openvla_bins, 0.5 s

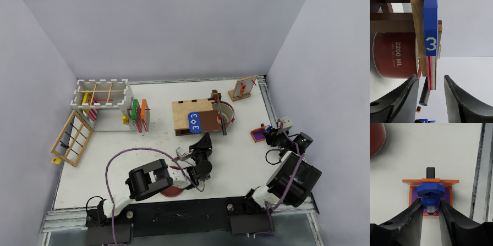R 412 47 1008, -28 -61 74, 95 -27 14, 19. L 98 65 952, -10 -87 49, -1 -49 -87, 32. Camera 995, -1 -49 -87

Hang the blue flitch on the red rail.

128 128 128 128 128 128 0 123 108 139 128 126 126 83
